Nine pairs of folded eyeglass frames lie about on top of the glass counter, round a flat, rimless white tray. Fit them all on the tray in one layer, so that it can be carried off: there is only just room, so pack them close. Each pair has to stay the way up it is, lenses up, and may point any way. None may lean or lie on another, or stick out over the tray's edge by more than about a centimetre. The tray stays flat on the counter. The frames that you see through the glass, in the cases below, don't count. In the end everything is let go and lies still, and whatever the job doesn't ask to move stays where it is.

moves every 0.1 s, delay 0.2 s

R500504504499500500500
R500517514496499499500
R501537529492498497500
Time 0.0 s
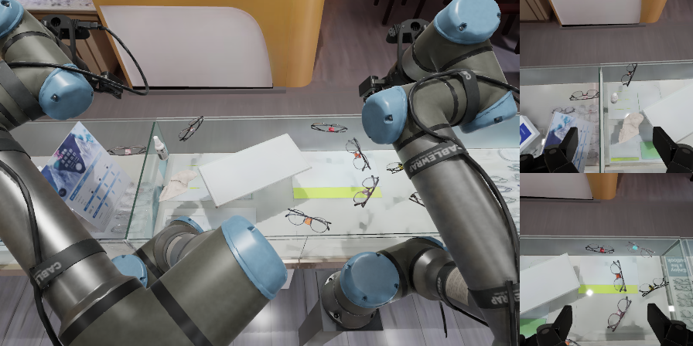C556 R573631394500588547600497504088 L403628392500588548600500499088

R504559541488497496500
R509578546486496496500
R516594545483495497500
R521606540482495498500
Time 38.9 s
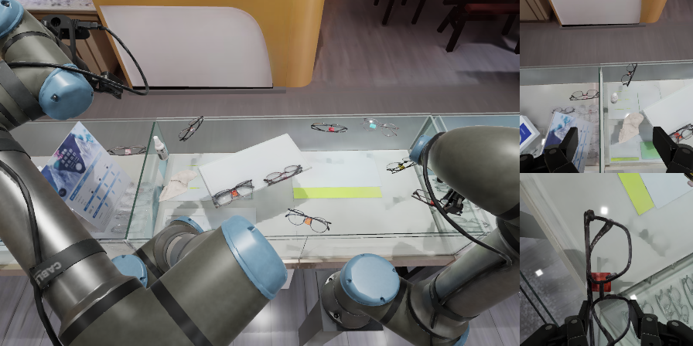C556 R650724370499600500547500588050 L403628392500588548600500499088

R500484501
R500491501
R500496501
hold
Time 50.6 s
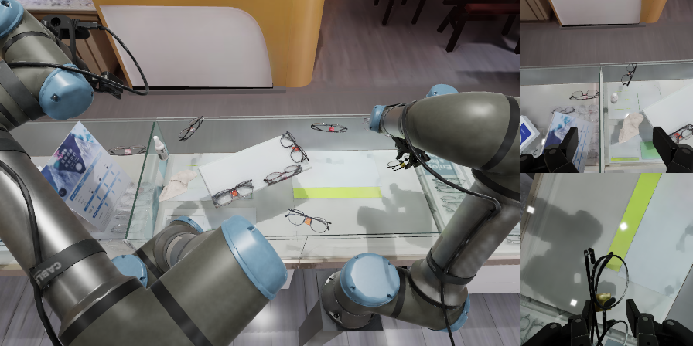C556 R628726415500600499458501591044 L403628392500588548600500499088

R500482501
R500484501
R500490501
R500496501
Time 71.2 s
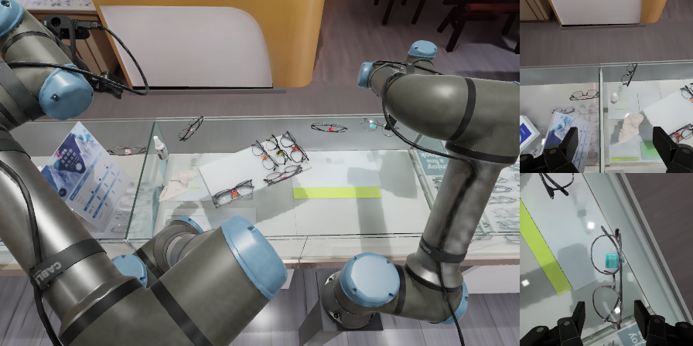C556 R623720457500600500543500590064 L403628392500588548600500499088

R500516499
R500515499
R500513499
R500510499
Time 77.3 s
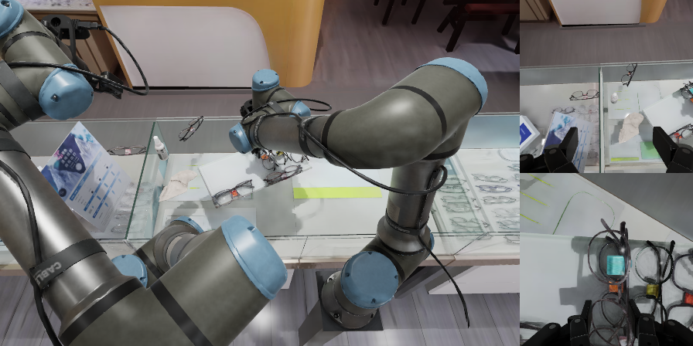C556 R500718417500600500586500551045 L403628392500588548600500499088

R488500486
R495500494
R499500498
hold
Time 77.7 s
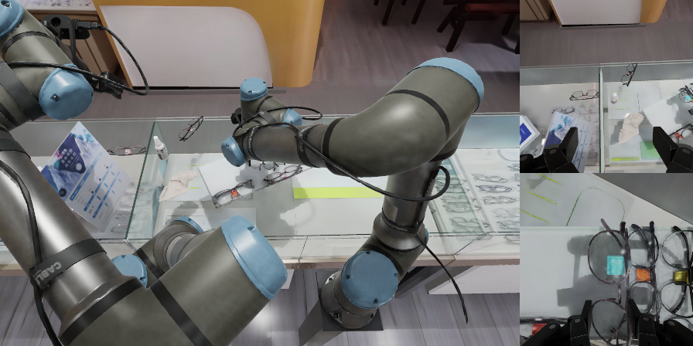C556 R494718410500600500589500546045 L403628392500588548600500499088

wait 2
R500505499
R500509499
R500514500
R500516500
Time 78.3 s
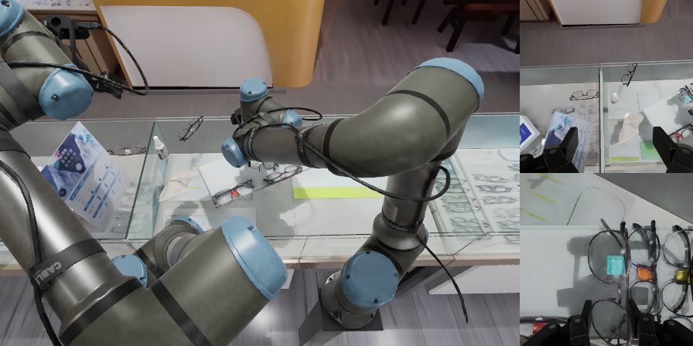C556 R493719410500600500589500546045 L403628392500588548600500499088

R500517500
R501517499
R501515500
R501514500
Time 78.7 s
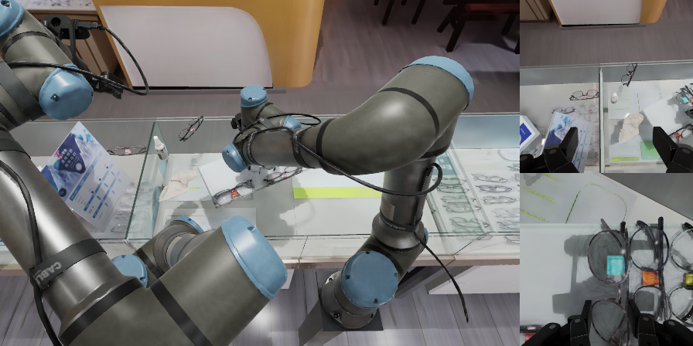C556 R493724410500600500589500546045 L403628392500588548600500499088

R500510500
R500509499
R500505500
R501505500
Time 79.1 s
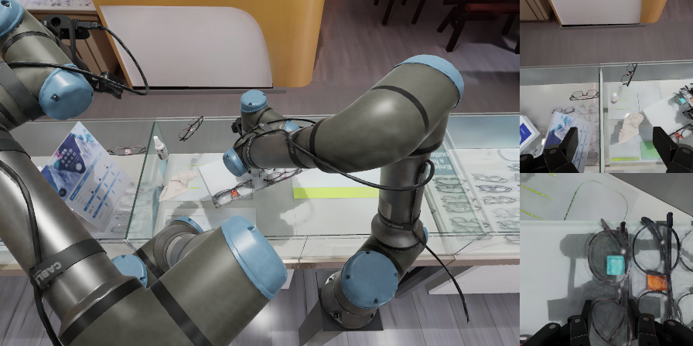C556 R493728410500600500589500546045 L403628392500588548600500499088

R501502500
hold
R500501500500500500514
R500501500500500500505
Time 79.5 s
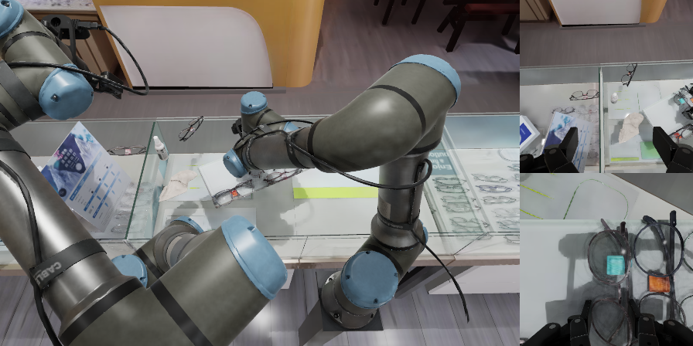C556 R493729410500600500589500546045 L403628392500588548600500499088

R500495500500500500505
R501489499
R501483500
R500486501
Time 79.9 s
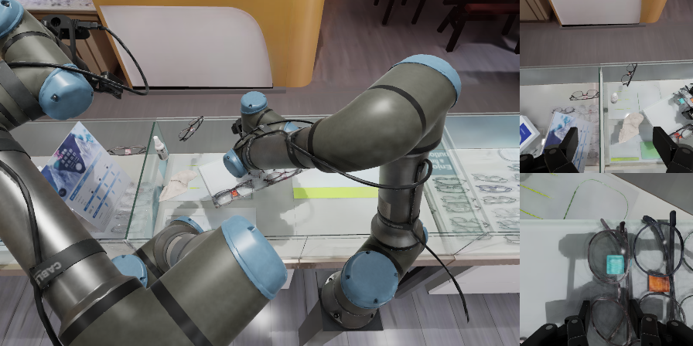C556 R494729410500600500589500546050 L403628392500588548600500499088

R499487501
R500486500
R500483500
R500482501
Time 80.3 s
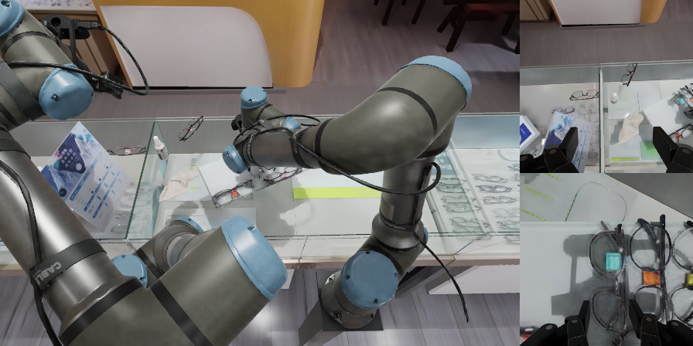C556 R494724410500600500589500546050 L403628392500588548600500499088

R499487501
R499492501
R500498500
hold
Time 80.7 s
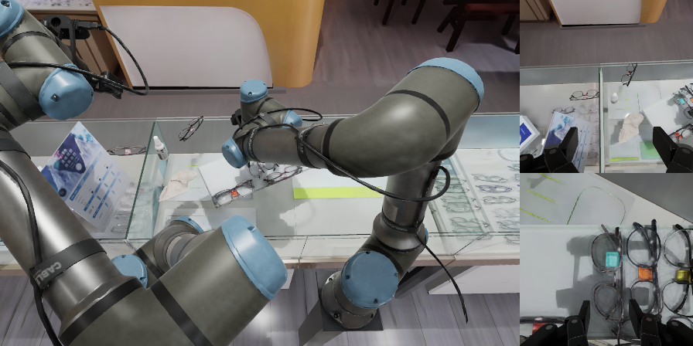C556 R494719410500600500589500546050 L403628392500588548600500499088

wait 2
R496499503500501500500
R487497511500504500500
R473494523500509500500
R459493534500515500500
R447493542500519500500
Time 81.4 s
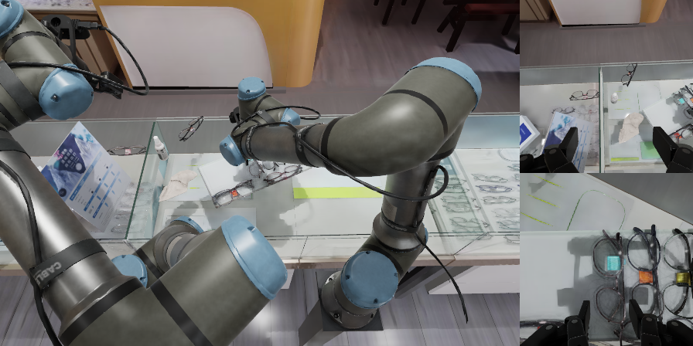C556 R491717412500600500590500543050 L403628392500588548600500499088

R438494546500522500500
R433496549500524500500
R429498549500526500500
R429501547499527500500
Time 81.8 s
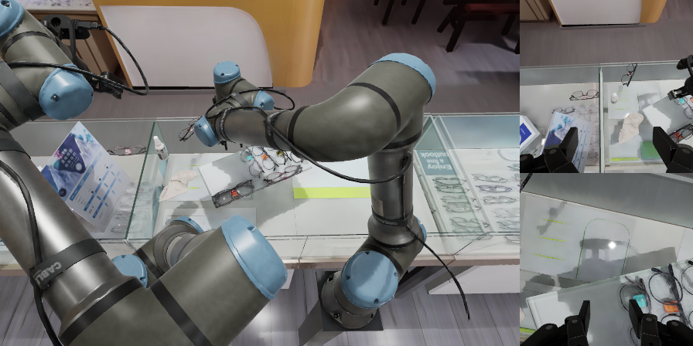C556 R471714427500600501598500520050 L403628392500588548600500499088

R431504543499527500500
R436506538499526500500
R442508533500524500500
R450509526500521500500
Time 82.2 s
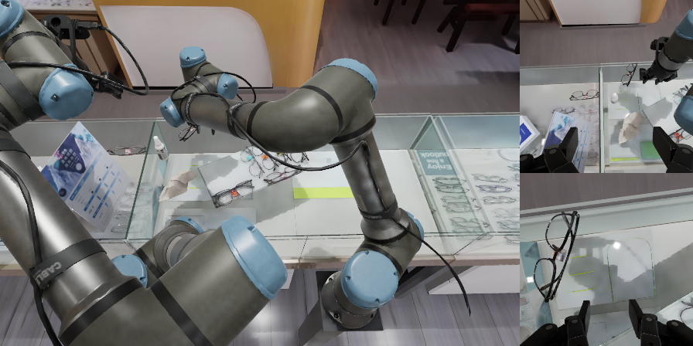C556 R445714443500600500599500487050 L403628392500588548600500499088

R459509520500518500500
R470508514500513499500
R482507508499508499500
R492504503500503500500
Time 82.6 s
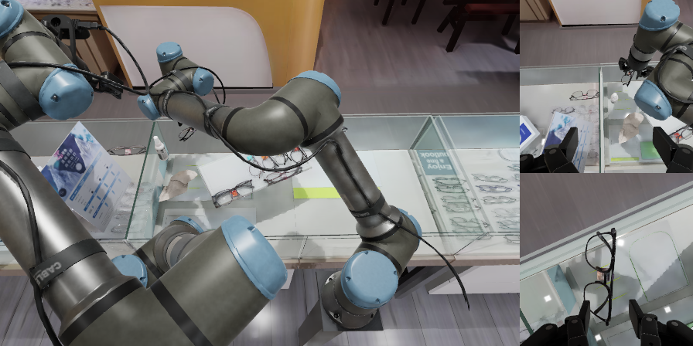C556 R428717451500600501592500462050 L403628392500588548600500499088

R498503500
R500502500
hold
hold
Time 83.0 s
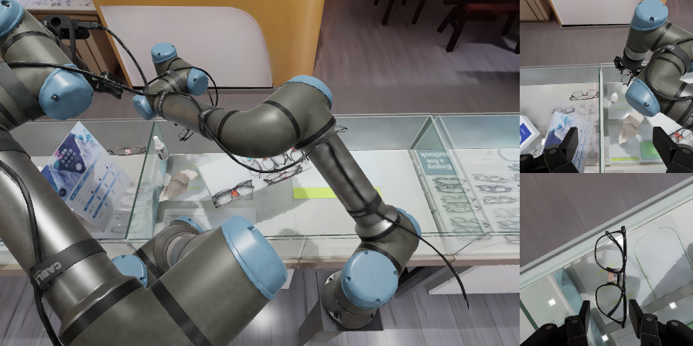C556 R424718453500600500591500458050 L403628392500588548600500499088

hold
R501505499500501500514
R502511498500501500514
R502511498500501500513
R501511499
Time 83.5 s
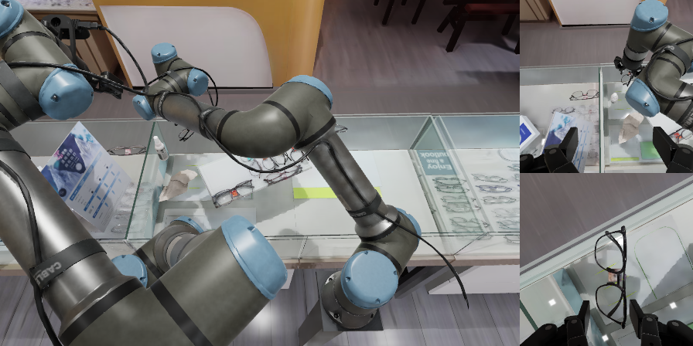C556 R424719453500600501590500457057 L403628392500588548600500499088

R500513500
R500518500
R500519499
R501517499
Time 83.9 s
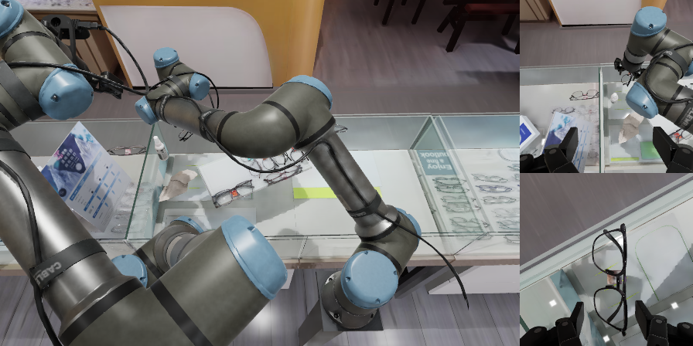C556 R425723452500600501590501457064 L403628392500588548600500499088

R501516499
R501513499
R500511499
R500508500
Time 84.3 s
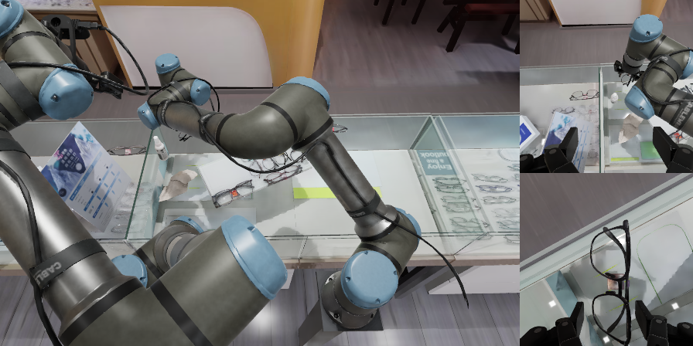C556 R425728452500600501590501457064 L403628392500588548600500499088

R500507500
R501505500499500500460
R501503500499500500460
R500503499499500500460
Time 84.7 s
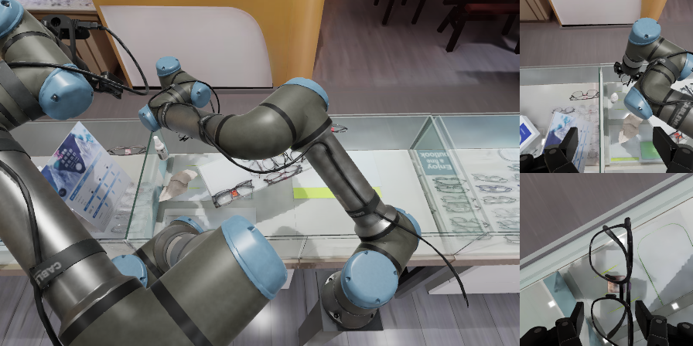C556 R425730452500600501590500457063 L403628392500588548600500499088

R500502500500500499460
R500503500500500499460
R501503500500500500460
R500503499
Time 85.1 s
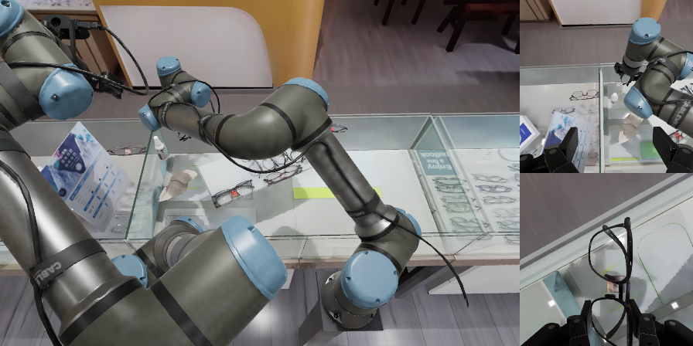C556 R425730452500600500590500457046 L403628392500588548600500499088

R500502499
R501502499
R501503499
R501502499
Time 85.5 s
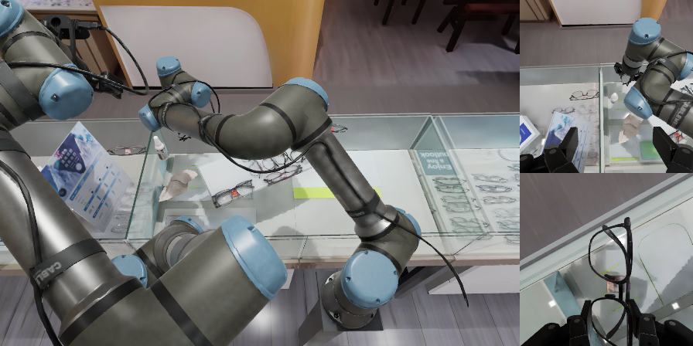C556 R425730452500600500590501457046 L403628392500588548600500499088

hold
R501495499
R501490499
R500488499
R499486500
R500485500
R500483500
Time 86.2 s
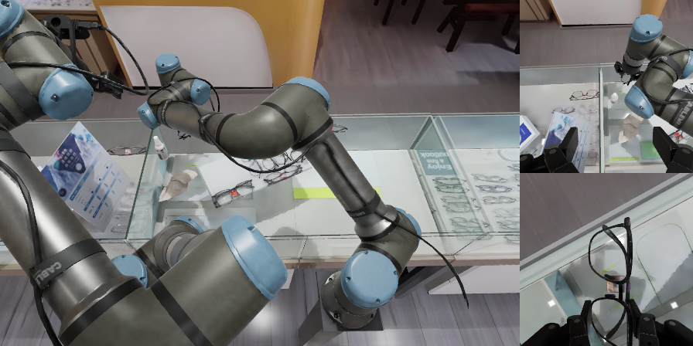C556 R425727452500600500590500457046 L403628392500588548600500499088

R500483500
R499483500
R499485500
R500491500
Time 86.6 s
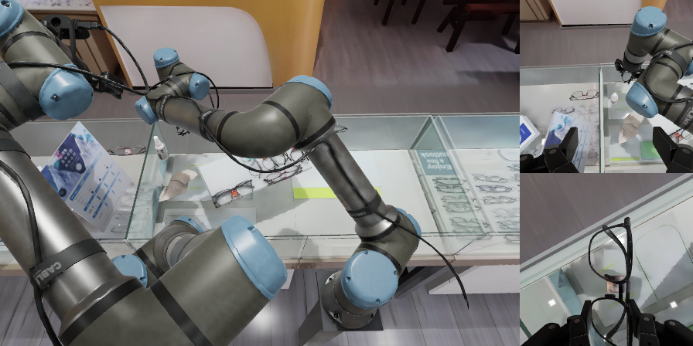C556 R425721452500600500590500457046 L403628392500588548600500499088

R500496500
hold
hold
hold
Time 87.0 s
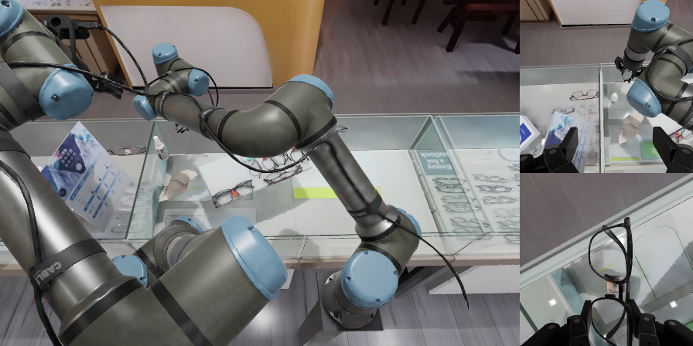C556 R425718452500600500590500457046 L403628392500588548600500499088

R501499498500498500490
R506498494500495500490
R514496486500491500490
R523494478500487500490
R531492471500483500490
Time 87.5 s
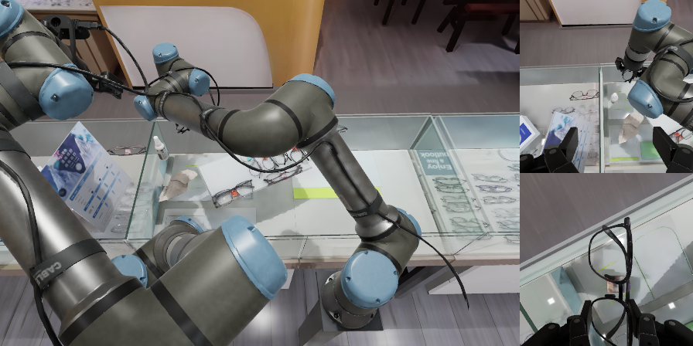C556 R426718451500600500592500460046 L403628392500588548600500499088

R538492464500479500490
R544494458500477500490
R549495453500475500490
R553497450500475500490
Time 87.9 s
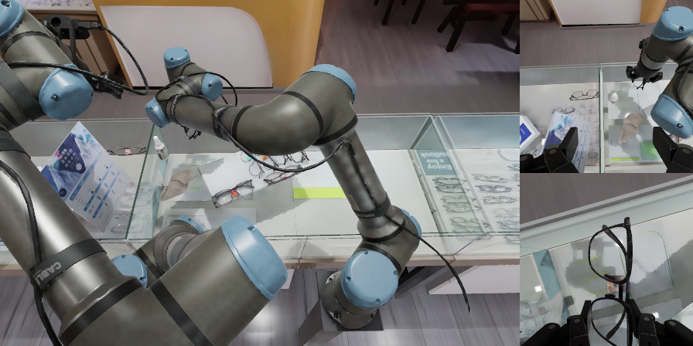C556 R438715441500600500598500481046 L403628392500588548600500499088

R556500447500475500490
R556503447500476500490
R554505449500477500490
R550506455500480500490
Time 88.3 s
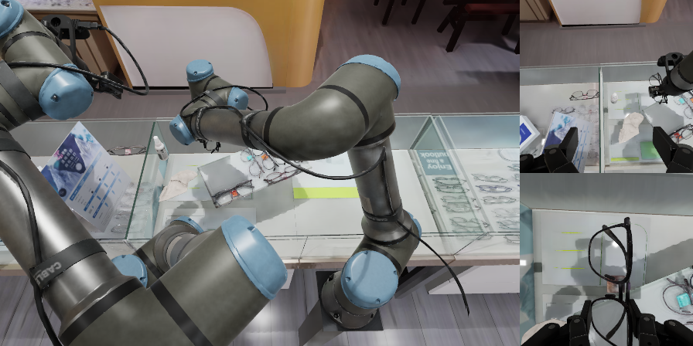C556 R458714423500600500599500512046 L403628392500588548600500499088

R543507461500483500490
R533507470500487500490
R521505481500492500490
R510502492500497500490
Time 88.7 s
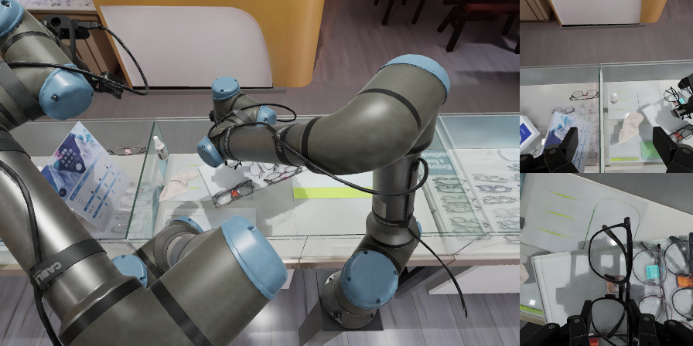C556 R476716408500600500593500536046 L403628392500588548600500499088

R503501498
hold
hold
hold
